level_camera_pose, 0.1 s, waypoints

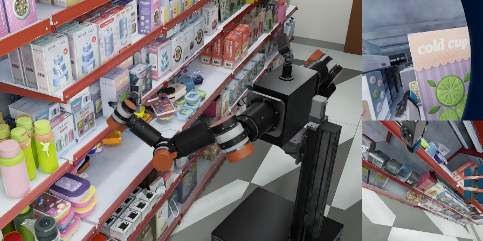R 401 1534 2748, -63 71 32, -49 -5 -87, 141, tips -102 -34 150, -164 -200 127, -135 -219 125, -105 -237 123. L -321 1130 2084, -98 -2 18, 18 -33 93, 145, tips -105 35 147, -157 205 127, -127 222 126, -95 234 127. Base. Head 30 30. Camera 1256, 0 52 85, 100 0 0
R600883937437571532451495413141t500500500i500500500m500500500r500500500 L420782771402498518518467593145t500500500i500500500m500500500r500500500 B500500500 E500500

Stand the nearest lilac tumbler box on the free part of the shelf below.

R600883937437571532451495413142 L417782772402499519519468593144 E496500
